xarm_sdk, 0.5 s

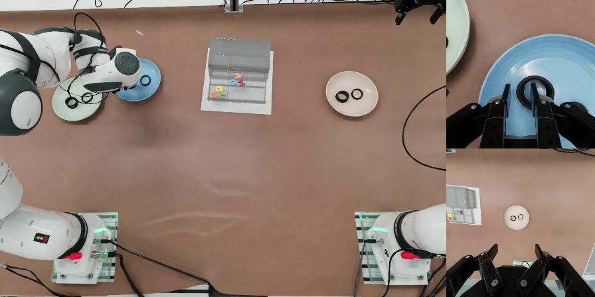R 523 -475 403, -12 -1 -99, -1 -100 1, 88. L 583 446 37, 36 37 -86, 72 -69 0, 28. Camera -44 20 1046, 32 3 -95, 0 -100 -3
right.set_servo_cartesian([523.1, -475.4, 402.5, 179.7, 6.8, -0.4])
right.set_gripper_position(848)
left.set_servo_cartesian([583.1, 445.7, 37.3, -179.9, -30.8, 45.9])
left.set_gripper_position(267)

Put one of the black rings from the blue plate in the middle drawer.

right.set_servo_cartesian([520.8, -471.4, 377.2, 179.6, 6.7, -0.5])
right.set_gripper_position(445)
left.set_servo_cartesian([583.4, 446.0, 37.7, -180.0, -30.9, 46.0])
left.set_gripper_position(0)
